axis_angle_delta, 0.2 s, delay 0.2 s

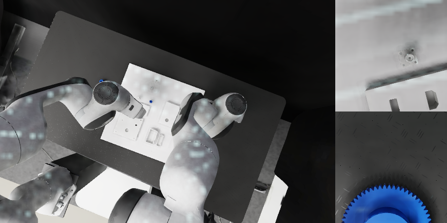R 567 -317 33, -1 -1 -100, 0 -100 1, 57. L 458 64 83, 0 1 -100, -25 -97 -1, 60. Camera 448 -132 910, 4 2 -100, 35 -94 0

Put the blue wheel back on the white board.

right position: 0.8 -0.2 -1.0; rotation: 0.93 -0.36 0.10 1.1; gripper: 1.4
left position: -4.3 7.0 1.0; rotation: -0.05 0.00 -1.00 9.0; gripper: 6.0
